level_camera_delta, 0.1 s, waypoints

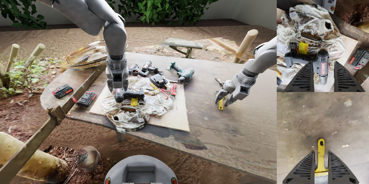R 523 542 446, 4 100 9, -89 0 45, 43. L -111 436 453, -12 97 22, -98 -8 -16, 67. Base. Head 0 46. Camera 559, 0 71 70, 100 0 0

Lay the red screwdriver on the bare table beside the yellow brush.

R504496501501501500493 L500500500500499500501 B500500501 E500498
